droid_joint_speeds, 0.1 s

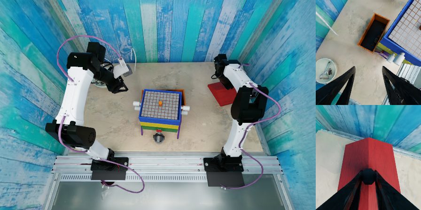R joints 1 118 101 -62 41 70, 436 -406 142, 14 -65 -74, -96 -28 6, 24. L joints -6 94 110 -87 24 52, 322 206 294, 25 -43 -86, -88 -48 -1, 59. Camera -108 22 852, 49 3 -87, 1 -100 -2

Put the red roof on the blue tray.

[0.09, -0.55, -0.22, 0.13, -0.25, -0.76, 1.00, 0.00, 0.00, 0.00, 0.00, 0.00, 0.00, 0.37]
